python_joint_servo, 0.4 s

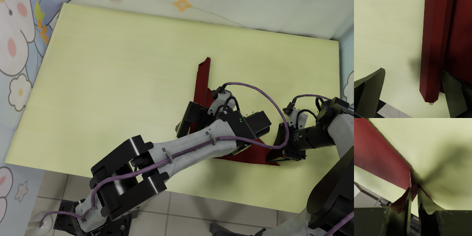R joints -20 115 71 -59 -25 -25, 269 -257 15, -4 47 -88, 3 -88 -47, 9. L joints -52 121 93 -65 -40 -49, 293 -11 65, 48 44 -76, 5 -88 -47, 87. Camera 88 -3 802, 30 6 -95, 18 -98 0
right.servo_j([-0.355, 2.007, 1.241, -1.032, -0.440, -0.442])
right.gripper.move(0.009)
left.servo_j([-0.909, 2.118, 1.617, -1.137, -0.701, -0.852])
left.gripper.move(0.087)

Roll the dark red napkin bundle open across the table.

right.servo_j([-0.357, 1.994, 1.242, -1.021, -0.403, -0.444])
right.gripper.move(0.000)
left.servo_j([-0.872, 2.069, 1.544, -1.134, -0.702, -0.818])
